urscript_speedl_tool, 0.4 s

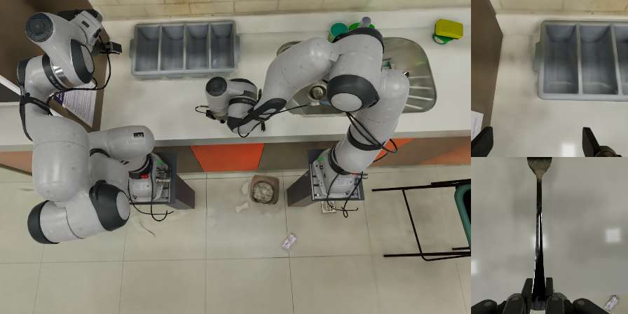R -70 1152 488, 0 100 10, 100 0 -7, 17. L -475 860 626, -1 89 45, 100 -1 4, 89. Camera 1241, -1 96 26, 100 1 0

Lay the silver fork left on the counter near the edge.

speedl(in_tool([-0.031, -0.113, 0.059, 0.02, 0.03, -0.23]), a=5) # right
rq_move(255) # right
speedl(in_tool([0.000, 0.000, 0.000, 0.00, 0.00, 0.00]), a=5) # left
rq_move(0) # left
